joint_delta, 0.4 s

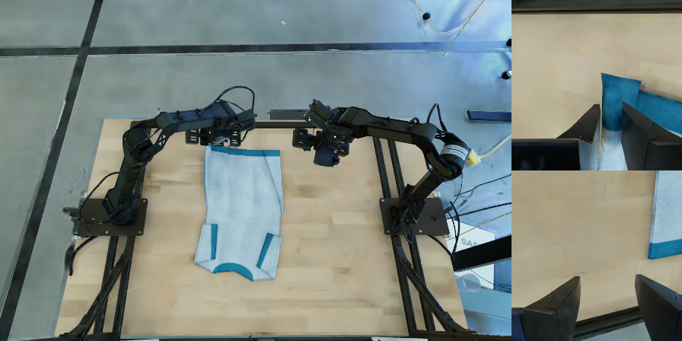R joints -33 95 67 -43 0 -120, 210 -162 110, 18 25 -95, 6 96 27, 38. L joints 34 123 94 -72 -27 -64, 262 196 69, 27 40 -87, 14 -92 -38, 12. Camera -298 38 1049, 41 -1 -91, -1 -100 1

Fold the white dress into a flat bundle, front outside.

L455627676418482540488
